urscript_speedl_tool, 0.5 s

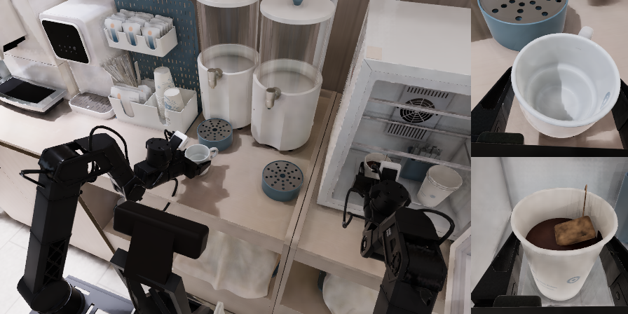R 370 609 531, 30 7 95, 95 1 -30, 62. L -115 661 630, 58 35 74, 78 1 -62, 74. Camera 722, 0 73 69, 100 1 0

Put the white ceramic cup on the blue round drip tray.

speedl(in_tool([0.003, -0.001, -0.012, -0.01, -0.01, 0.00]), a=5) # right
rq_move(37) # right
speedl(in_tool([0.072, -0.001, -0.023, 0.01, -0.01, -0.01]), a=5) # left
rq_move(77) # left
